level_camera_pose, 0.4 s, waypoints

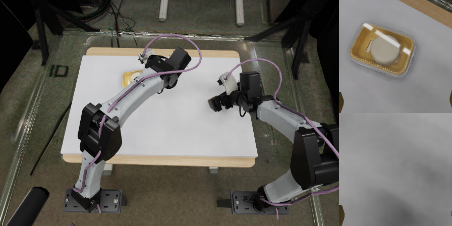R 229 774 426, -37 75 55, 83 1 55, 94. L -61 690 464, -37 73 58, 82 -3 57, 94. Camera 854, 2 92 40, 100 -2 0
R557694356463575555583501555094 L485672366463573558582497557094

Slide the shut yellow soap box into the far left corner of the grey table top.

R560692354463576553582500557094 L483676364454572552577503563094
